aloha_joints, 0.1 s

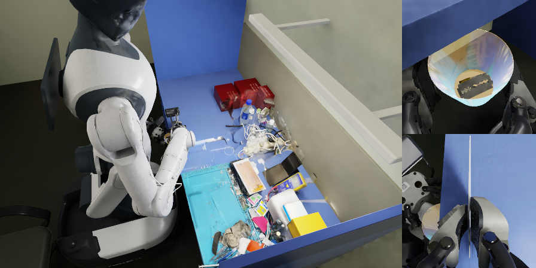R joints -73 -63 30 -103 -73 -29 25, 206 129 46, 1 87 -50, 100 0 1, 2. L joints 114 -75 -72 -65 104 -10 55, 165 129 -71, 75 -64 -16, -65 -76 0, 68. Camera 116 -694 935, 17 62 -76, 96 -27 0
[1.997, -1.306, -1.253, -1.130, 1.817, -0.177, 0.964, 0.56, -1.273, -1.107, 0.515, -1.799, -1.277, -0.511, 0.443, 0.02]

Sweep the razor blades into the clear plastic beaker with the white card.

[1.997, -1.312, -1.248, -1.130, 1.820, -0.171, 0.962, 0.41, -1.302, -1.093, 0.499, -1.829, -1.297, -0.489, 0.453, 0.00]
